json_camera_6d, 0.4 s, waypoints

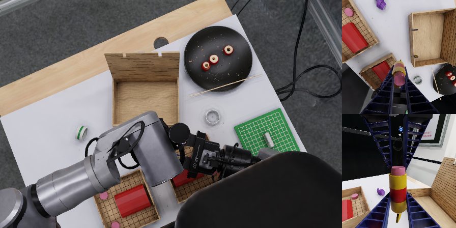R -26 82 993, -97 -23 -4, 23 -97 5, 30. L -38 76 938, -6 6 100, 8 -99 6, 23. Camera 1129, 0 -17 -99
{"right": {"position": [-0.026, 0.082, 0.993], "rotation": [0.051, -0.041, -0.998, 0.229, -0.972, 0.052], "gripper": 0.030}, "left": {"position": [-0.038, 0.076, 0.938], "rotation": [-0.995, -0.085, -0.060, 0.081, -0.995, 0.064], "gripper": 0.023}}

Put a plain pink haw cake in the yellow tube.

{"right": {"position": [-0.026, 0.082, 0.993], "rotation": [0.053, -0.041, -0.998, 0.227, -0.972, 0.052], "gripper": 0.018}, "left": {"position": [-0.037, 0.077, 0.938], "rotation": [-0.994, -0.084, -0.064, 0.081, -0.995, 0.058], "gripper": 0.038}}
